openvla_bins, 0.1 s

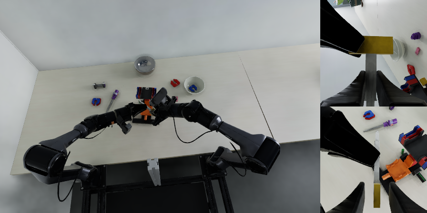R -25 17 833, -62 2 78, 57 -68 46, 28. L -78 6 850, 88 -28 39, -27 38 88, 13. Camera 998, -1 -47 -88

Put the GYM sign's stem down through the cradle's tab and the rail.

128 128 128 128 128 128 61 128 128 128 128 128 128 0
